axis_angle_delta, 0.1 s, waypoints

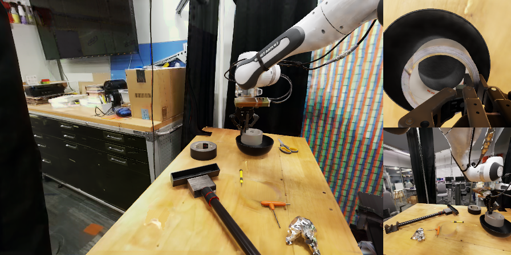R 664 -218 101, 2 0 -100, 87 50 2, 12. Camera 385 609 420, 54 -78 -32, -83 -55 -4

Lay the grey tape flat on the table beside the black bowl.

position: -0.7 -0.1 3.0; rotation: -0.18 0.97 -0.14 1.2; gripper: 0.0
